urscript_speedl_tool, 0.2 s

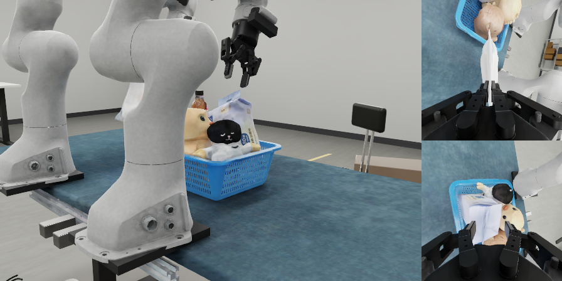R 71 61 1095, -20 86 -46, -75 -44 -50, 51. L -170 24 1358, -26 72 -65, -27 -70 -66, 5. Camera 342, 0 21 98, 100 0 0

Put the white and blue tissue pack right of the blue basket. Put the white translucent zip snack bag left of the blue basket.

speedl(in_tool([0.002, -0.001, 0.001, 0.02, 0.01, 0.02]), a=5) # right
rq_move(103) # right
speedl(in_tool([0.000, 0.002, -0.002, 0.00, 0.00, 0.00]), a=5) # left
rq_move(255) # left
